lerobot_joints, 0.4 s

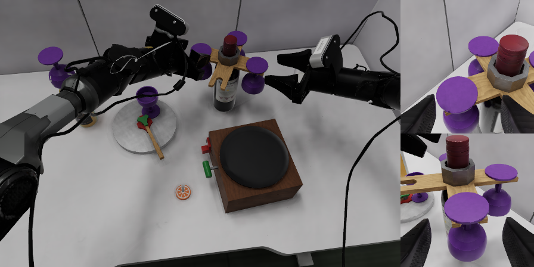R joints -12 113 -64 -88 -59 51, 458 -215 192, 56 78 -28, 81 -58 0, 62. L joints -30 120 -96 -61 17 72, 507 -38 215, 60 -63 -49, -73 -68 -2, 56. Camera 17 1 694, 51 -5 -86, -10 -99 0
{"right_j1.pos": -12.5, "right_j2.pos": 112.7, "right_j3.pos": -64.3, "right_j4.pos": -88.4, "right_j5.pos": -59.5, "right_j6.pos": 50.6, "right_grip.pos": 64, "left_j1.pos": -30.1, "left_j2.pos": 119.6, "left_j3.pos": -95.9, "left_j4.pos": -61.1, "left_j5.pos": 17.2, "left_j6.pos": 71.7, "left_grip.pos": 58}

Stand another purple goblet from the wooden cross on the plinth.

{"right_j1.pos": -12.5, "right_j2.pos": 112.7, "right_j3.pos": -64.3, "right_j4.pos": -88.4, "right_j5.pos": -59.5, "right_j6.pos": 50.6, "right_grip.pos": 64, "left_j1.pos": -29.9, "left_j2.pos": 122.1, "left_j3.pos": -99.7, "left_j4.pos": -79.4, "left_j5.pos": 25.6, "left_j6.pos": 91.8, "left_grip.pos": 57}
